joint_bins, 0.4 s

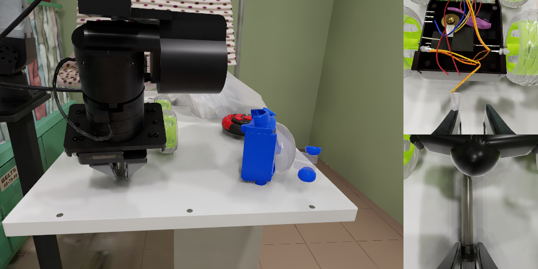R joints 5 105 56 -42 -29 -91, 280 -124 17, -7 47 -88, 99 10 -2, 14. L joints 4 95 45 -38 45 88, 259 130 50, 7 -70 -71, -99 -10 0, 21. Camera 332 -467 195, 14 92 -36, 99 -14 3

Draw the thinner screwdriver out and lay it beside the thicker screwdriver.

140 127 127 135 128 142 0 128 128 128 128 128 128 53
